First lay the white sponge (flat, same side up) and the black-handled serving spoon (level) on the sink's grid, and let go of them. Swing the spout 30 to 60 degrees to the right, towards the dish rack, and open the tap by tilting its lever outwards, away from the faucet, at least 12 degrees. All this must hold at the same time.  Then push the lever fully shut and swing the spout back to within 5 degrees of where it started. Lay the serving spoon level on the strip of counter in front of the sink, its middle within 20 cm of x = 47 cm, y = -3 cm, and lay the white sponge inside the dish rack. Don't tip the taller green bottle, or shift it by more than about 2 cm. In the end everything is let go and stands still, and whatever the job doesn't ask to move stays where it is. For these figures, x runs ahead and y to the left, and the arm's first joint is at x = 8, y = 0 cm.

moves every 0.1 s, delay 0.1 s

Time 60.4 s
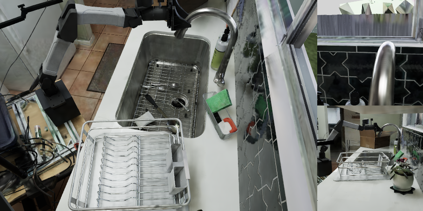C554 R533638460600492498498504400057

R509530528497497505500
R508530527497497504500
R507531524497496504500
R506531521497496505500
R505531520496496505500
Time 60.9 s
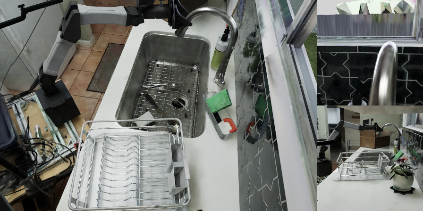C554 R534638462600492496497504400057

R505530520496496505500
R505531520497496505500
R504529519497496504500
R502522514498496504500
R501511508499497502500
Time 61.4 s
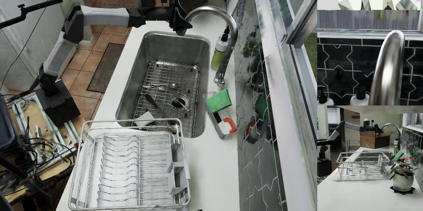C554 R536645466600496499499501400057

R500502503
hold
hold
R497500496500500500518
R494500491500500500518
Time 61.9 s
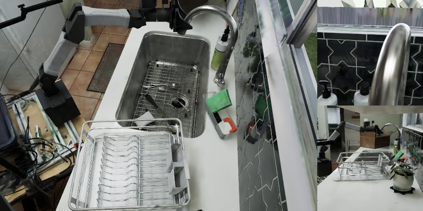C554 R536646468600497501501501400067

R480501487500501500508
R467495482
R457481478501503497500
R453466478502503493500
R457464479503503492500
